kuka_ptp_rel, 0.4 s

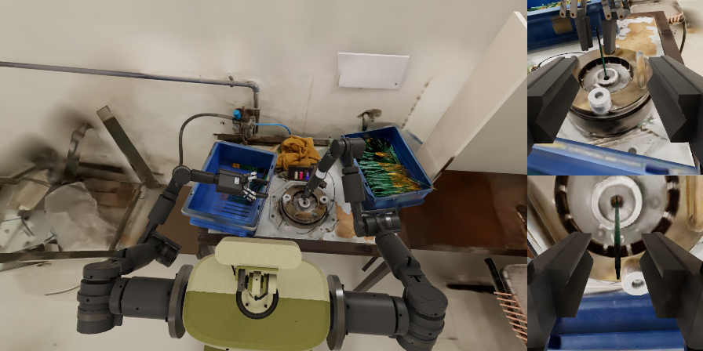R joints -34 94 80 -62 18 112 123, 539 -167 147, 5 20 -98, -96 29 1, 32. L joints -120 -92 116 -92 -65 74 54, 492 8 225, 8 -92 -37, -99 -6 -9, 47. Camera -147 -17 1252, 57 3 -82, 6 -100 1

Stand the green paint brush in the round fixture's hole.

R: PTP_REL {A1 4.75, A2 -0.52, A3 1.47, A4 -1.29, A5 0.71, A6 6.13, A7 0.35}
R: GRIP(33.6)
L: GRIP(48.2)
